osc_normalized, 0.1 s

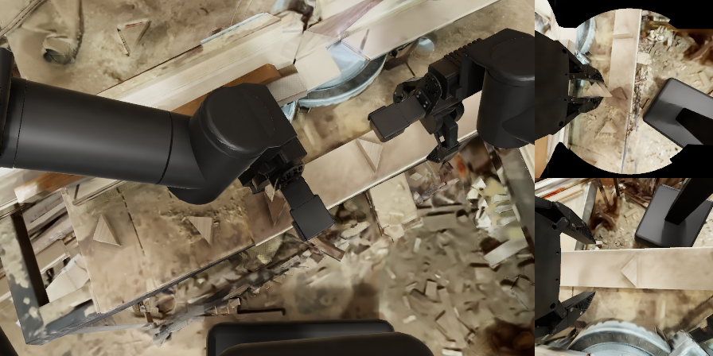R 489 -213 31, 1 0 -100, 89 46 1, 105. L 374 56 113, 9 6 -99, -53 85 0, 35. Camera 157 14 846, 28 6 -96, 1 -100 -6

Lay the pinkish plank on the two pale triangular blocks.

[0.000, 0.000, -0.057, 0.000, 0.000, 0.000, -0.95, 0.000, 0.000, 0.000, 0.000, 0.000, 0.000, 0.73]
